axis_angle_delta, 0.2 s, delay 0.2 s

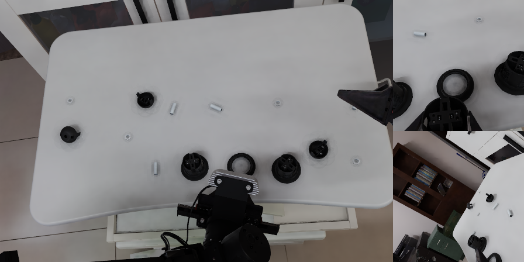R 357 -124 179, 28 96 4, 49 -11 -86, 49. L 235 61 63, 86 -12 -50, -18 -98 -9, 36. Camera 0 11 849, 40 14 -90, 5 -99 -13

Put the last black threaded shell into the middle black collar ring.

right position: 0.0 0.0 0.0; gripper: 5.0
left position: 1.6 -0.5 0.2; rotation: 0.64 0.42 -0.64 0.3; gripper: 0.0
